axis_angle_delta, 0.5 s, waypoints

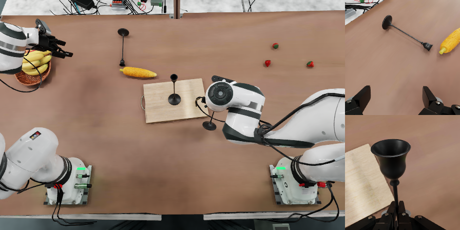R 277 -165 172, 32 -16 -93, -33 -94 5, 7. L 594 565 176, 34 -52 -78, -81 -58 3, 84. Camera -102 16 1030, 36 2 -93, 0 -100 -2

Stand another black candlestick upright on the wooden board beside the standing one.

right position: 8.8 5.5 0.3; rotation: -0.15 -0.92 0.37 29.5; gripper: 0.0
left position: 5.7 15.9 2.1; rotation: 0.38 0.41 0.83 30.8; gripper: 8.4
